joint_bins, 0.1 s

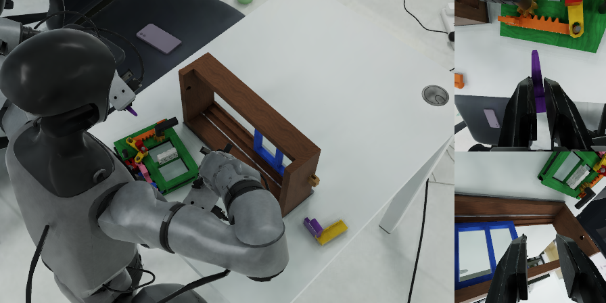R joints -112 -94 113 -49 -40 -15 26, 213 -84 168, 37 43 -82, -31 89 33, 28. L joints -60 103 -74 -31 -18 17 -38, 224 204 87, 23 -25 -94, -96 11 -27, 11. Camera -168 -475 1054, 40 38 -84, 69 -72 0

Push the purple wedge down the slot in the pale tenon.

136 133 119 142 129 111 116 91 129 130 128 124 138 120 131 0
